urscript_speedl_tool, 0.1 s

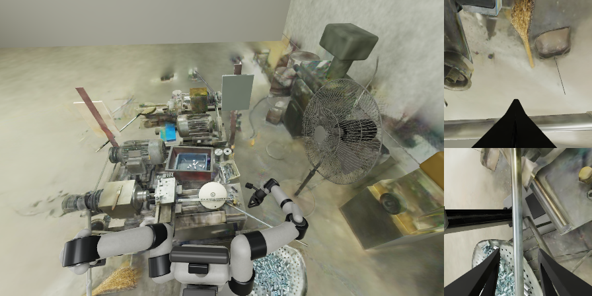R 201 1098 482, -58 73 -36, 38 63 68, 41. L -609 1077 184, -37 93 0, 22 8 -97, 0. Camera 1286, 1 75 66, 100 -2 0

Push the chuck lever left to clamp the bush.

speedl(in_tool([0.000, 0.000, 0.000, 0.00, 0.00, 0.00]), a=5) # right
rq_move(135) # right
speedl(in_tool([-0.078, 0.018, 0.043, -0.06, 0.02, -0.01]), a=5) # left
rq_move(255) # left
